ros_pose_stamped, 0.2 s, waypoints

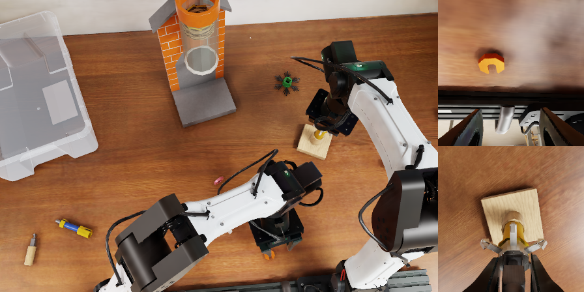R 361 -250 121, 11 -7 -99, -60 -80 -1, 22. L 96 -111 64, -47 -14 -87, 20 -98 5, 42. Camera 23 29 893, 37 -3 -93, -8 -100 0
right_pose: {position: {x: 0.3612, y: -0.2503, z: 0.1210}, orientation: {x: 0.946, y: -0.317, z: 0.062, w: 0.018}}
right_gripper: {position: 0.0218}
left_pose: {position: {x: 0.0962, y: -0.1110, z: 0.0640}, orientation: {x: 0.962, y: 0.091, z: -0.251, w: 0.050}}
left_gripper: {position: 0.0421}

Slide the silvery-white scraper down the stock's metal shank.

right_pose: {position: {x: 0.3612, y: -0.2503, z: 0.1190}, orientation: {x: 0.947, y: -0.316, z: 0.060, w: 0.022}}
right_gripper: {position: 0.0536}
left_pose: {position: {x: 0.0910, y: -0.1006, z: 0.0580}, orientation: {x: 0.961, y: 0.101, z: -0.254, w: 0.033}}
left_gripper: {position: 0.0407}
